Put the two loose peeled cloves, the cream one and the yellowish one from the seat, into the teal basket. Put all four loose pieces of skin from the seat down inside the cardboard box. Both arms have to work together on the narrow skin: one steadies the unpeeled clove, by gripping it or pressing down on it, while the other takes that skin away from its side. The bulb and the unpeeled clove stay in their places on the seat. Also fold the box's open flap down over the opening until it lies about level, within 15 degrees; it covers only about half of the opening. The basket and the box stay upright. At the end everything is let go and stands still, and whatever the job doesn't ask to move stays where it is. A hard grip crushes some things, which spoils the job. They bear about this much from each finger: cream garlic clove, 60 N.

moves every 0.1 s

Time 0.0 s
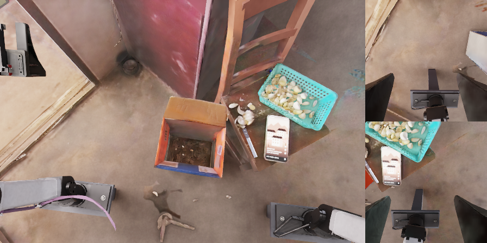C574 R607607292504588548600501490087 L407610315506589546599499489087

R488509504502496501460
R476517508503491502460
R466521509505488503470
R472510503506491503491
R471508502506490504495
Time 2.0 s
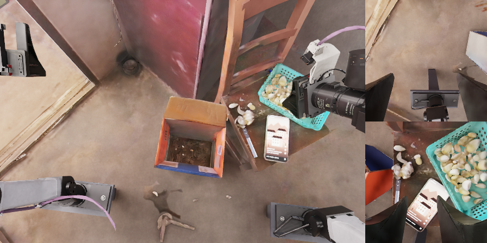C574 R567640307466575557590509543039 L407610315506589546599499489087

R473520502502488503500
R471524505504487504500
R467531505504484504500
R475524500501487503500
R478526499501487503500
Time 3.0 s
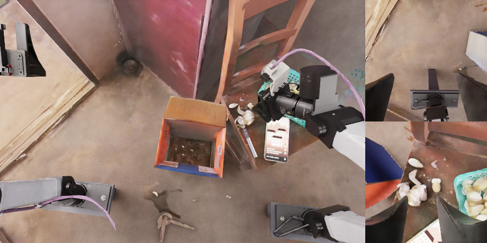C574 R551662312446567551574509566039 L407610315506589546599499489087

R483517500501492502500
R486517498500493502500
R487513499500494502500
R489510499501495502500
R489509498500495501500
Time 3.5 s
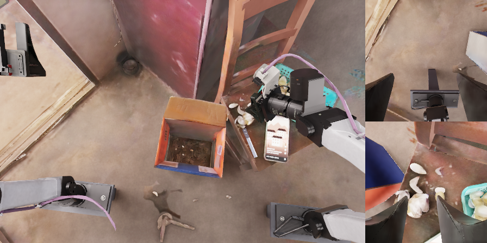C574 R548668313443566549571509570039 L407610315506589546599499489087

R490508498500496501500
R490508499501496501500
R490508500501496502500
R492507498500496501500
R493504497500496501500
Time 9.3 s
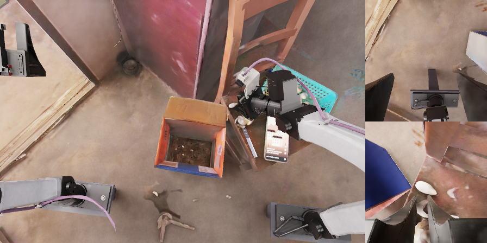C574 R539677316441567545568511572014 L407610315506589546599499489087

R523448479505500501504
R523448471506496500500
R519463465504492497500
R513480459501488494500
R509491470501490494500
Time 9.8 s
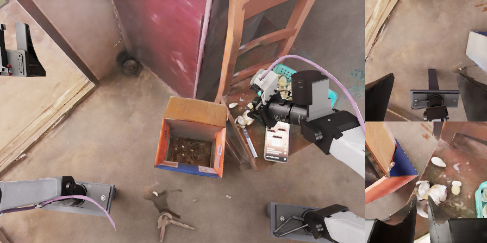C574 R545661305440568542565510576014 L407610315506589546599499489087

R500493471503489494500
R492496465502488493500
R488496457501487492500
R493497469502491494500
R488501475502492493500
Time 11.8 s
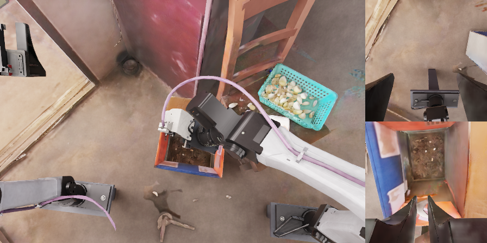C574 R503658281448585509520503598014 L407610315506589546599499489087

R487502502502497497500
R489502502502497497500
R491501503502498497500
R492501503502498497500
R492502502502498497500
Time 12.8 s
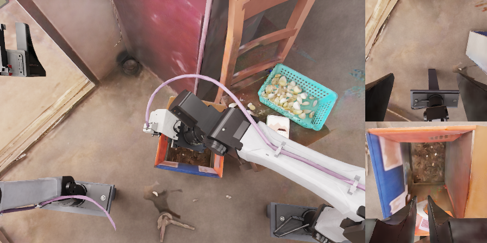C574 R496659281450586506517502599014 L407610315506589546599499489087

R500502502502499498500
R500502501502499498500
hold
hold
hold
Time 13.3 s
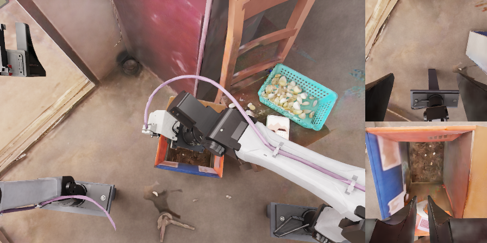C574 R496659281452587507516501599013 L407610315506589546599499489087

hold
hold
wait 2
R501515500501500500500
R502530500503500499500
R506546497502499497500
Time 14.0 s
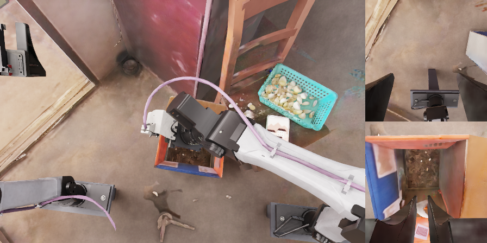C574 R494662283449585511516497599013 L407610315506589546599499489087

R512543493500500494500
R514543496500500494500
R513543499502500496500
R515550500502500495500
R517545497500501494500
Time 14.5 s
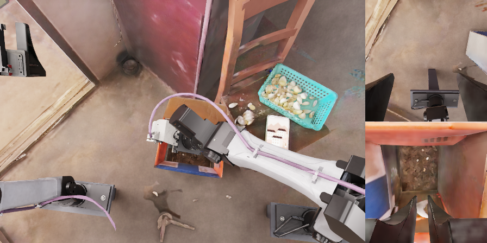C574 R496677283451586514515493599013 L407610315506589546599499489087

R518544498500501494500
R518543500502501495500
R520549500502501494500
R522541498500501494500
R522541498500501494500
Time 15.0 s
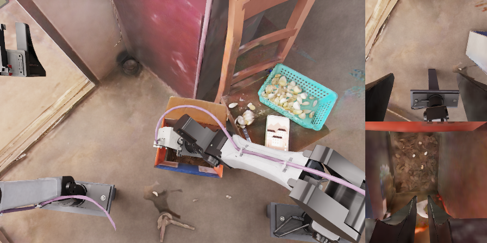C574 R498692284454587516515489598013 L407610315506589546599499489087

R519541501502501495500
R521548501502501494500
R527553497500502491500
R530551495498502489500
R533541495497503486500
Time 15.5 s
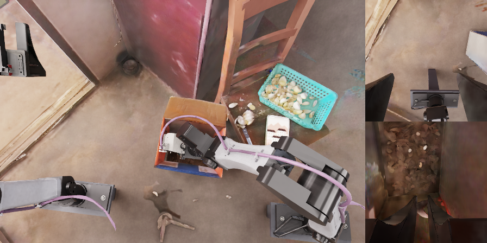C574 R503709284461590518513487598013 L407610315506589546599499489087

R534532496498504485500
R532525498498504484500
R527521501499504485500
R519519504500503488500
R514518505501503490500
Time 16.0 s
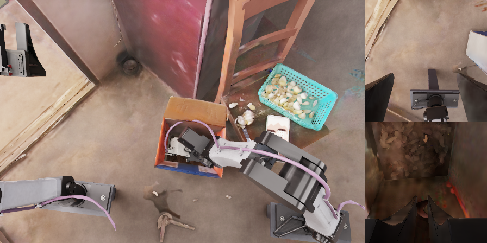C574 R512720282480597515513488598013 L407610315506589546599499489087

R509520501498503491500
R506522497495503491500
R502524493493503493500
R499522490493503495500
R498519488493502497500
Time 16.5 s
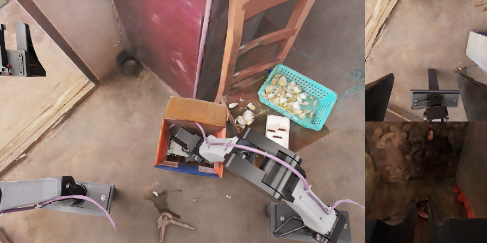C574 R514728281491599509513492599013 L407610315506589546599499489087

R499512491495502499500
R500510490494502500500
R501509490494502500500
R501510489494502500500
R502511489494502499500
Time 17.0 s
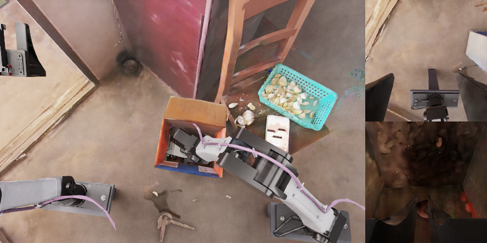C574 R513732279493600505513496599013 L407610315506589546599499489087

R501510489494502499500
R501510489494502500500
R501509489494502500500
R502507490495502500514
R502504492496502500513
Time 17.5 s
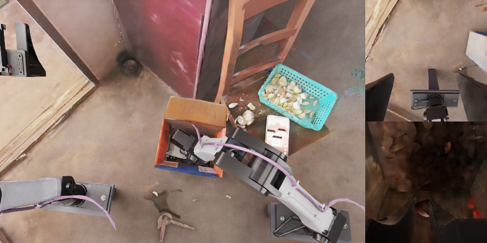C574 R512735278493600501514500599021 L407610315506589546599499489087

R502503493497502500509
R502502494497502500500
R502502494497502500500
R503503494497501500500
R503502495
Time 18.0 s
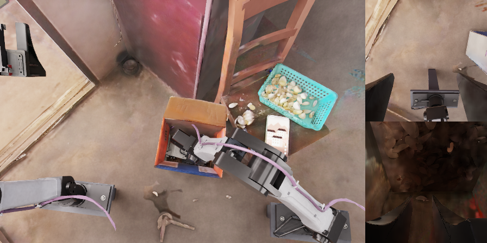C574 R512735277493600499514502599026 L407610315506589546599499489087

R503502496
R503501497
R503501498
R503501498
R503501499
R503501499
R503501499
R503501499
R503501499
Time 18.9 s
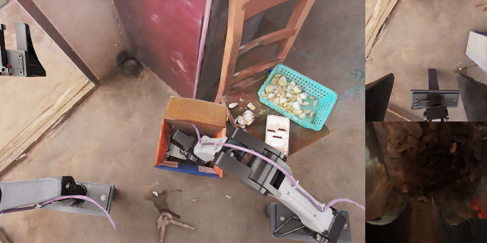C574 R512735276493600498515503599026 L407610315506589546599499489087

R503501499
hold
hold
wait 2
R505498508505501497500
R510496515510501495500
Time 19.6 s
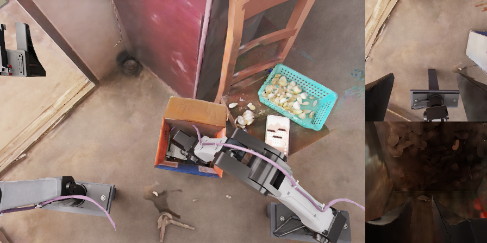C574 R514736276494600498515502599026 L407610315506589546599499489087

R515494521514501493500
R516491526516501492500
R511484524514500495500
R507478519510500497500
R502471514508500501500
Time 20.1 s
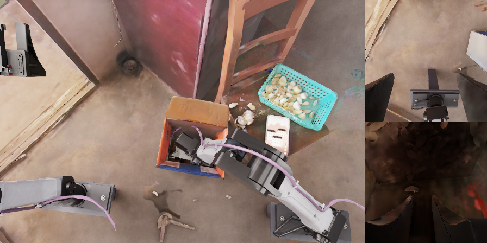C574 R521736278504600507515492599026 L407610315506589546599499489087

R496464515507500504500
R491460516507500506500
R489461517507499507500
R488463516507499508500
R487465515506499509500
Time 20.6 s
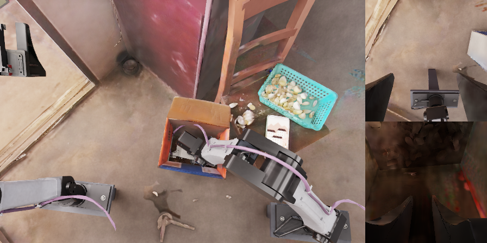C574 R522727279502599510514490598026 L407610315506589546599499489087

R484465514506499512500
R480465515506498515500
R481470513505498513500
R484476512504499510500
R488482510503499507500
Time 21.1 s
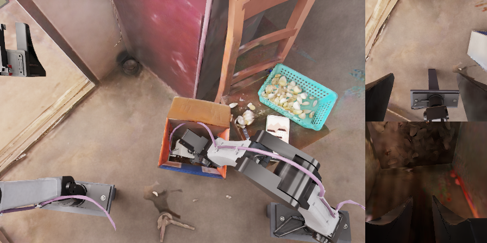C574 R520722280493599513514488598026 L407610315506589546599499489087

R489484510503500506500
R488483511504500506500
R488483511504500506500
R490485510504500505500
R494490507502500503500
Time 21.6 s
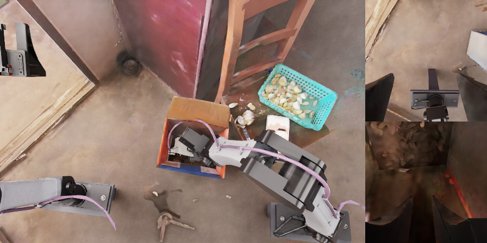C574 R518719282489598515515487598026 L407610315506589546599499489087

R496495503
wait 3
R494498501500499502500
R488497502501499505500
R483495503501499507500
R480493503502499508500
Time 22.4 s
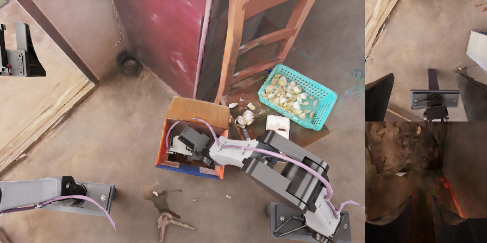C574 R515718283484597516515486598026 L407610315506589546599499489087

R479491502502499509500
R478488503502499510500
R479487501501498511500
R481488499501498510500
R484488497500498510500
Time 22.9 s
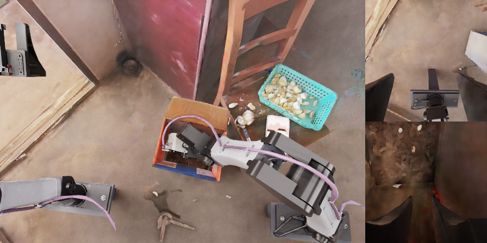C574 R508714285471594519515485598026 L407610315506589546599499489087

R486487496500498510500
R490480495500498510500
R496474494500498509500
R494459493498499507500
R489447491496499507500
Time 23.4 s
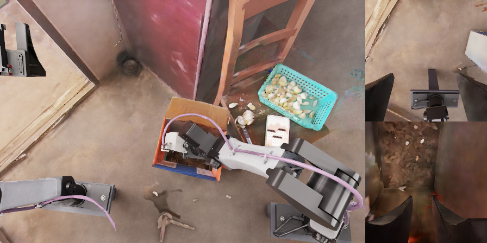C574 R505702283461590518514487598026 L407610315506589546599499489087

R484437492495499507500
R476430496495500508500
R474425498496500509500
R476424497495501509500
R489429496497501508500
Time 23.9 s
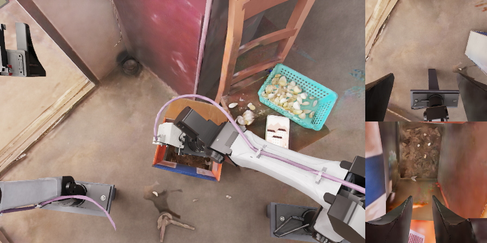C574 R501675281457590511514495599026 L407610315506589546599499489087

R500433495499501506500
R515449497499499506500
R522461501500498508500
R528473503500497508500
R537489499499494506500
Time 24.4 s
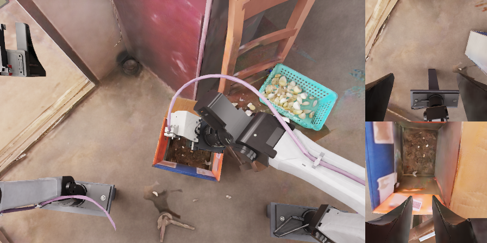C574 R509654281448584512515495599026 L407610315506589546599499489087

R540501497497492504500
R542507498497492504500
R539508501498491506500
R537508504498490507500
R536508506498489507500
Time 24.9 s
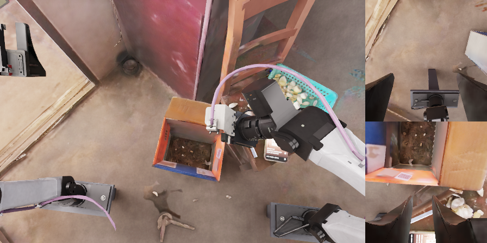C574 R528654285441581508511498599026 L407610315506589546599499489087

R531510513498489507500
R525509520499488508500
R520510524499488509500
R512513531498488509500
R504511539500488510500
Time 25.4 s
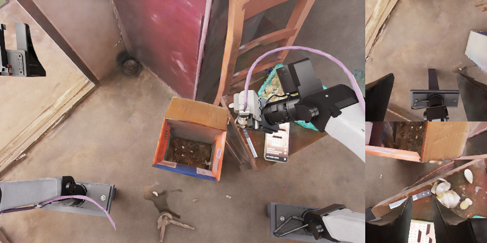C574 R541658295435576502503501600026 L407610315506589546599499489087

R499509541501489510500
R494516538500490510500
R491522536500491509500
R490526531499492508500
R491521522499494506500
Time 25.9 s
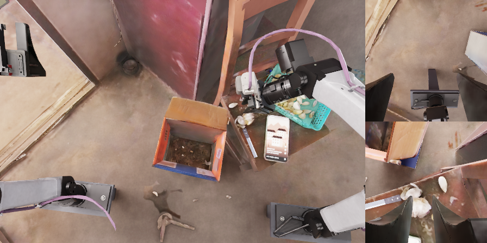C574 R540664309428570495494501600026 L407610315506589546599499489087

R490519518499496505500
R489518516500498504500
R489520514499499503500
R490521509497499502500
R490519507496499501500
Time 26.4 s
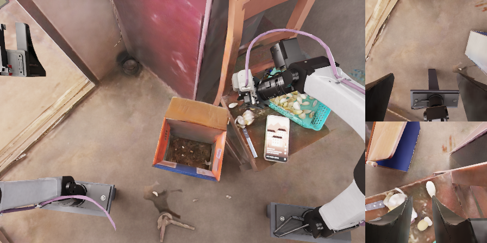C574 R538668314427568496492497600026 L407610315506589546599499489087

R491517507496499501500
R491516507497499501500
R491516506497500501500
R490517505497499501500
R490517504496499501500
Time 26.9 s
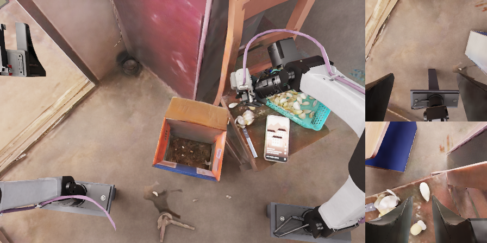C574 R537672316426568496492497600026 L407610315506589546599499489087

R491515502495499501500
R492512501496500501500
R492510501496500501500
R492509500496500501500
R492509499496499501500
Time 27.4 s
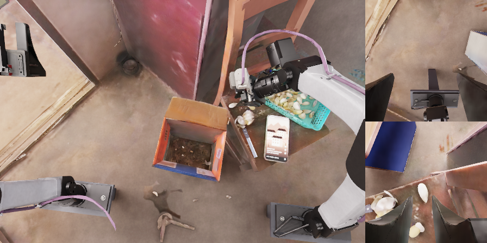C574 R537673317426568496492497600026 L407610315506589546599499489087

R492510499496499501500
R494509498496499501500
R497505499
R498501500
hold
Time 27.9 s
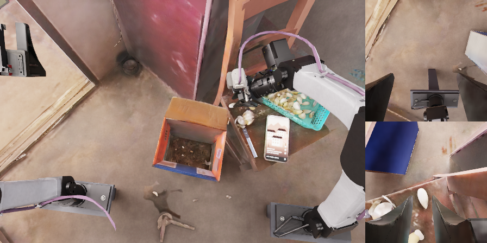C574 R535675317426567494491500600026 L407610315506589546599499489087

hold
hold
hold
R503501500500493501500
R506501500500486503500
R506501504503486504500
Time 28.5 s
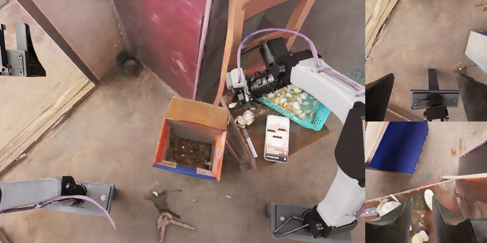C574 R535675315426566484484507599026 L407610315506589546599499489087

R504501508507490505500
R504498508507495504500
R504498505505498502500
R505499504503499501500
R505500503
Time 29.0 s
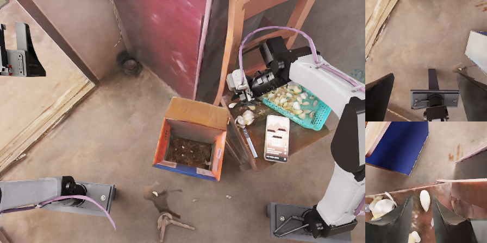C574 R535675316425564482478501597026 L407610315506589546599499489087

R505500503
R503500501
hold
hold
hold
R501497500500507499500
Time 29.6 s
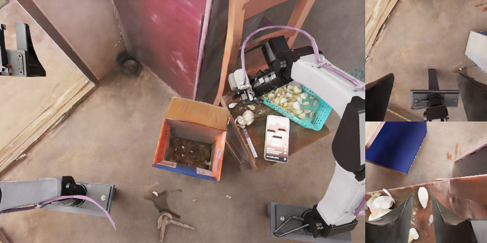C574 R536675317425564483478499597026 L407610315506589546599499489087

R501494500500513498500
R503495496498518497500
R504492495497520496500
R504492494496516496500
R504495492495510496500
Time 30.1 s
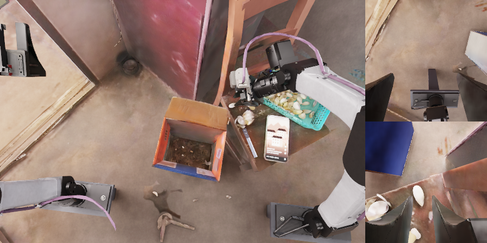C574 R537676319424565497494498600026 L407610315506589546599499489087

R503496493497506497500
R502495496499504498500
R502494496500503498500
R501493497
R500493498
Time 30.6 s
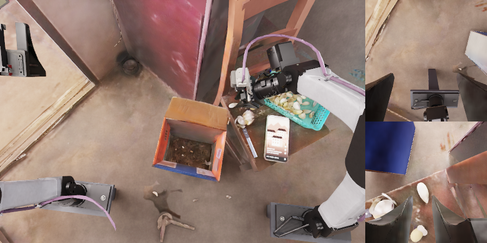C574 R538675318425566499500502600026 L407610315506589546599499489087

R499496499
R499500498
R499501498
R499501499
hold
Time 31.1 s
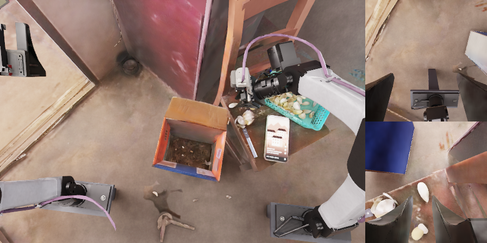C574 R538675317426567500500501600026 L407610315506589546599499489087

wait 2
R498505499
R497509499
R497512498
R498513498
R499514498
